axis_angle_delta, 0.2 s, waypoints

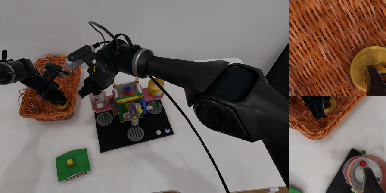R 433 101 200, 36 35 -87, 69 -72 0, 20. L 517 273 39, 21 -15 -97, -55 -83 1, 18. Camera 8 -5 695, 60 -7 -80, -11 -99 0

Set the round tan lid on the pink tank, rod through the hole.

right gripper: 2.0
left position: -0.1 0.1 1.6; rotation: 0.00 0.37 0.93 0.1; gripper: 0.0
